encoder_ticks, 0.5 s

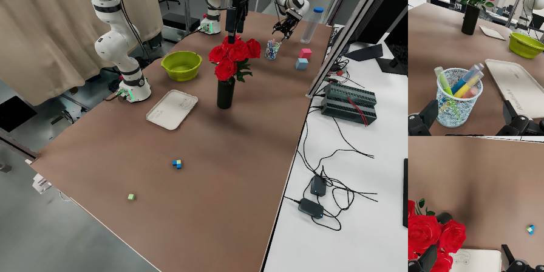R joints 4 7 0 -80 -2 90 0, 605 -494 481, 5 -3 -100, 8 -100 3, 89. L joints 17 52 -9 -80 -49 89 117, 618 414 125, -28 -88 -38, -94 16 30, 88. Camera 820 -1090 765, -30 50 -81, 87 49 -2
2088,2131,2052,1139,2027,3077,2043,89,2241,2644,1942,1142,1491,3059,3378,88

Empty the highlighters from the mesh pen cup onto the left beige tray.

2088,2131,2052,1139,2027,3077,2043,89,2263,2751,1932,1181,1398,3061,3601,89
